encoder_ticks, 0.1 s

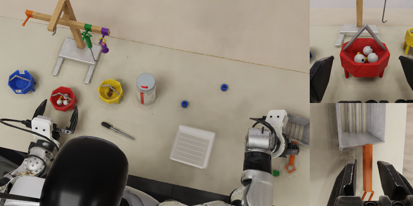R joints -46 -62 33 25 57 70 -33, 284 -412 27, 22 -70 -68, -6 -71 70, 26. L joints 17 53 -29 -10 -37 -35 28, 252 214 44, 99 1 -12, 1 -100 0, 82. Camera -22 -115 992, 34 8 -94, 24 -97 0
1529,1348,2427,2333,2695,2849,1671,26,2236,2650,1713,1932,1632,1650,2369,82

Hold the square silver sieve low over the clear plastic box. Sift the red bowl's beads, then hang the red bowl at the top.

1521,1357,2456,2365,2662,2823,1699,26,2177,2637,1711,1969,1592,1687,2348,82
